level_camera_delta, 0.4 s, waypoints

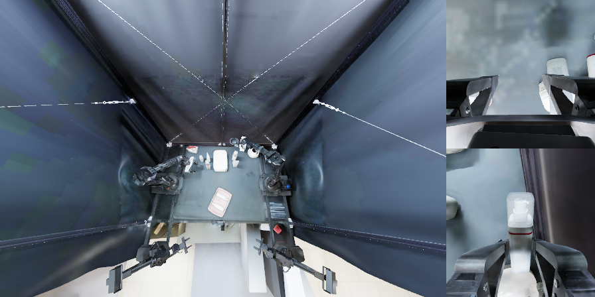R 211 1169 603, -8 97 21, 19 -19 96, 28. L -222 1158 350, 53 83 -19, 24 7 97, 53. Camera 1254, 2 90 44, 100 -2 0

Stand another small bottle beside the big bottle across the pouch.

R513491463531522543472 L581508397502516507501
